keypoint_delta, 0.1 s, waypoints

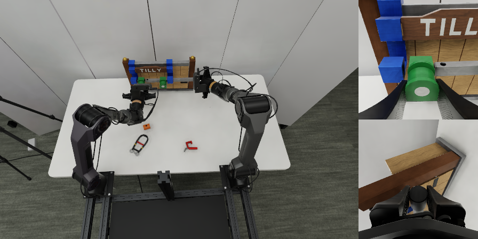R 92 787 665, -51 44 74, 2 86 -50, 26. L -201 790 618, -1 24 97, 100 0 1, 36. Camera 936, 0 88 47, 100 0 0

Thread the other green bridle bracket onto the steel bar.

R499499500502505499502497503 L501501500496501500505501500
